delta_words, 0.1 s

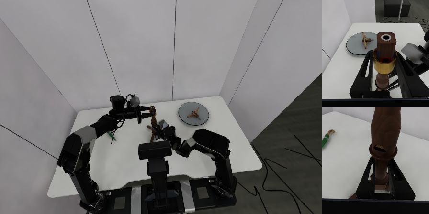R -61 691 458, -63 17 76, 77 0 64, 22. L -66 554 458, 96 17 22, 23 2 -97, 36. Camera 809, -3 75 66, 100 3 0

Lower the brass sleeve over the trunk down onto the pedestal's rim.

R right 0 tipaway 0 close 22 L down 38 tipnear 1 close 36
